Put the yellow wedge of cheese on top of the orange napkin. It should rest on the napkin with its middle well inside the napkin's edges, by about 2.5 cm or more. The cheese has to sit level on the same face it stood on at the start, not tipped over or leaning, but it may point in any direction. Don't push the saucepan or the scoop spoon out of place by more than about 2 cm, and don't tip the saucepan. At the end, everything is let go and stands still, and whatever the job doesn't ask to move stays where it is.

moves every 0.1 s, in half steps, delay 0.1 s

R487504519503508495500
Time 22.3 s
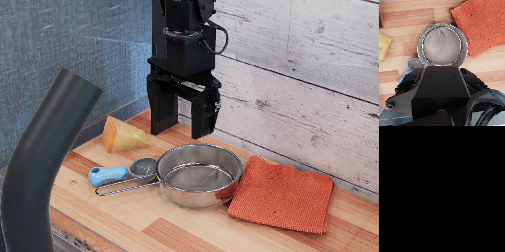C531 R501584388498600496430501571051

R474508537507518493500
R452512561510524490500
R439516580512528486500
R432524587511528484500
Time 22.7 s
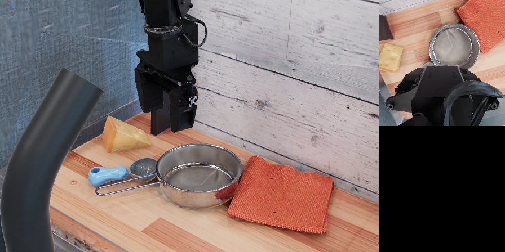C531 R494585397504600502446501584051

R433532589511528484500
R444538575510522486500
R454542563508518488500
R477536541505514493500
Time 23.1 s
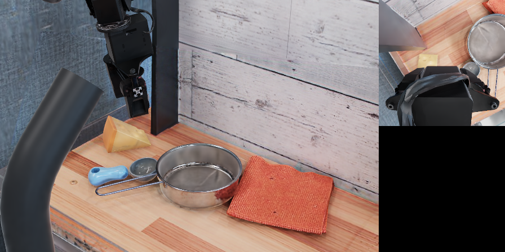C531 R484591412516598507466499594051

R490534524503506495500
R500520512
R501508506
R499502506
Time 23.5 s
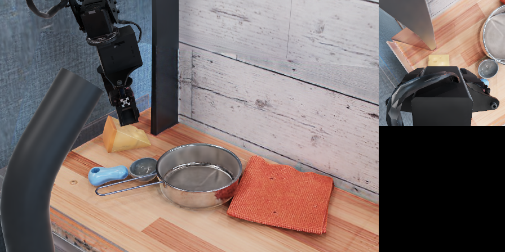C531 R483595414518598507469499595051

R501500506
R501502504
hold
hold
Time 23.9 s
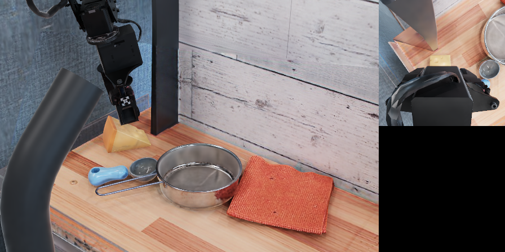C531 R483595415519598508469499595051

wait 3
R506514499498502500500
R509528496
R509538494
R509540494
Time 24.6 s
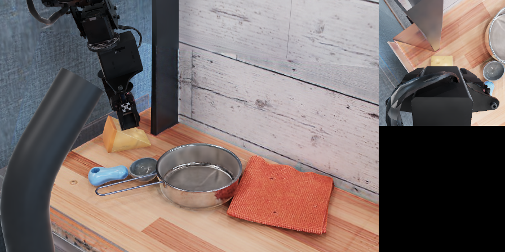C531 R483598416519598509468497595051

R507532495
R505526493
R505514495498502498477
R505506495498502498477
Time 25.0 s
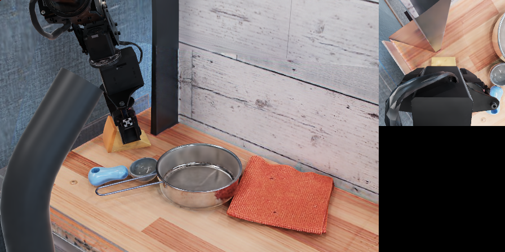C531 R483603416519598509468498595041

R505502495498502500487
R503502495498502500491
R504502497498502500492
R503504495498502500492
R504502497
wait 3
R494476489
R486450478
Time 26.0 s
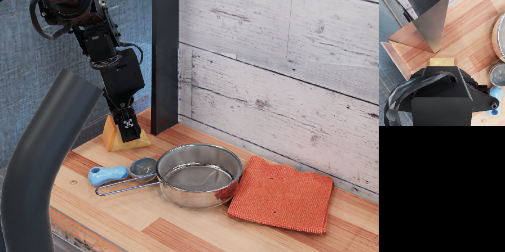C531 R483603415519598508469499595037

R502422455
R518398444
R558422439506498501490
R598458436
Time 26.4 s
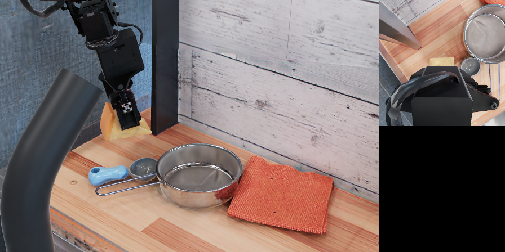C531 R487589404521598506466501594036

R618484432502506502490
R620494434502506502490
R618498434503506504490
R619494436504506501490
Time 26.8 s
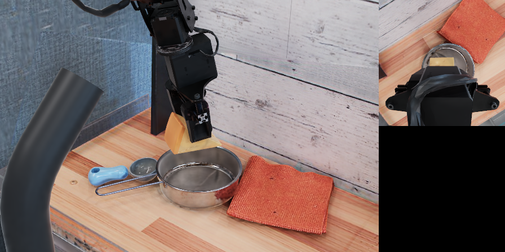C531 R510589391519598505466502594036

R607510440504506501490
R592528447504506501490
R559542465
R529552479
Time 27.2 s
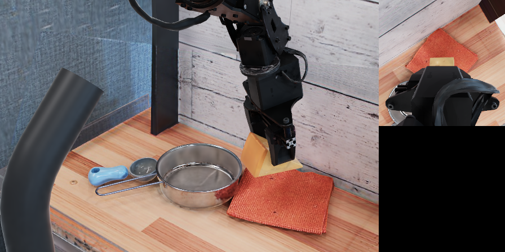C531 R530594381521598507469499595036

R509540492
R500524500
R498508502
R496502503
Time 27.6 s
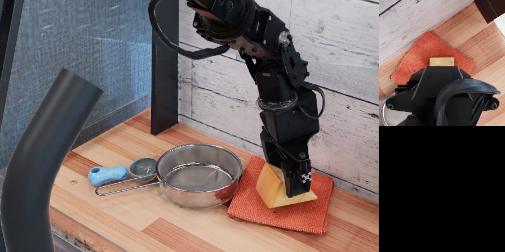C531 R530598381520598507469500595036

R496498503
R496498503
R499498504
R499498504
R498498502
R499498504
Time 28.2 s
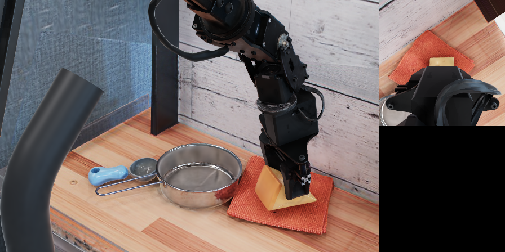C531 R530598381520598507468500595036

hold
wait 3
R500506500
R498514500
R498514500
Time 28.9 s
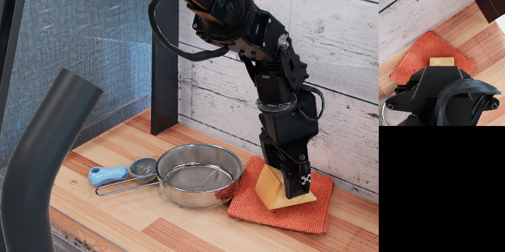C531 R530599381520598508468498595036

R497516496
R500510498498502500515
R499506496498502500515
R500502498500502500510
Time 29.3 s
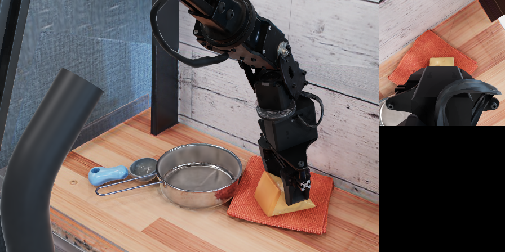C531 R530600381519598508468499595048

hold
R502504498
R502504498
hold
R500484500
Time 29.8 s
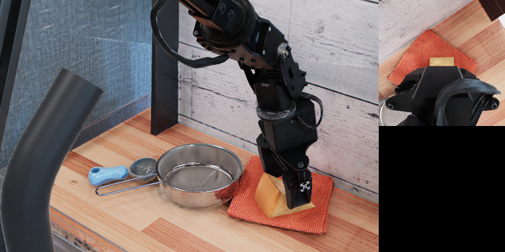C531 R530601381519598508469499595049

R500464500
R500436500
R500416502
R503420506
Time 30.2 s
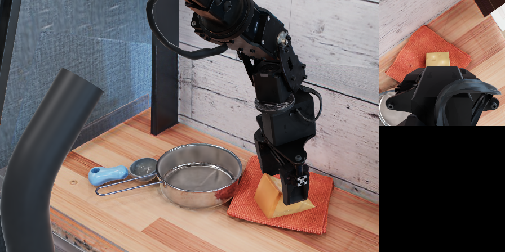C531 R529592379518598504470501595049

R505434507
R503466504
R501484504
R500492502
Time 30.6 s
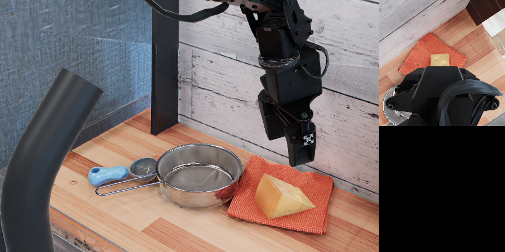C531 R529587380518598505470500595049

R500494502
R500494502
R500492502
R498494502
R500496500
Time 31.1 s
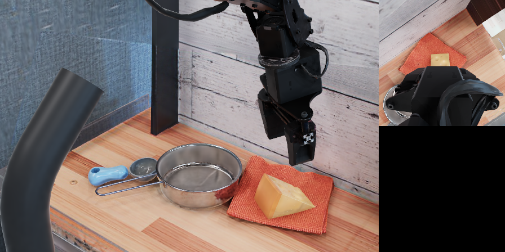C531 R529586380518598506469500595049

hold
hold
hold
hold
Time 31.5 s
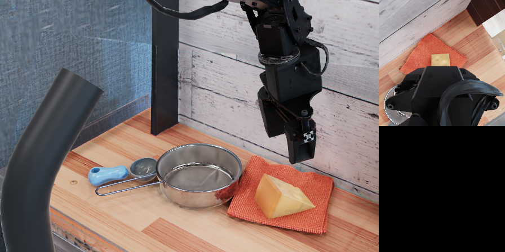C531 R529586380518598506469500595049

hold
hold
hold
hold
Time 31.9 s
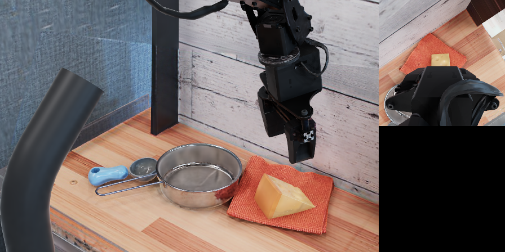C531 R529586380518598506469500595049

hold
hold
hold
hold
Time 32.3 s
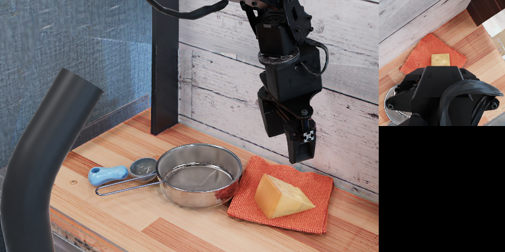C531 R529586380518598506469500595049

done
